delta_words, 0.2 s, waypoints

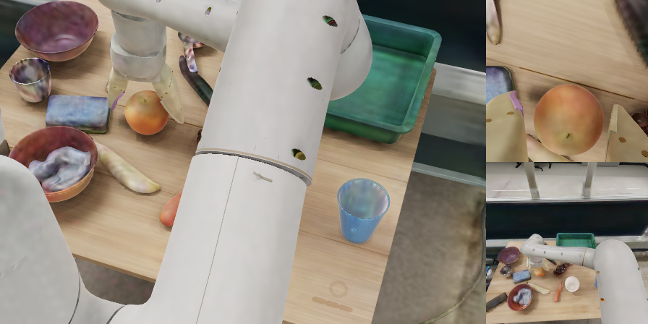R -173 894 865, 0 100 0, 100 0 -7, 111. Camera 924, 0 77 64, 100 0 0

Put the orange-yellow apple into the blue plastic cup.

R down 4 near 1 tipaway 0 close 1
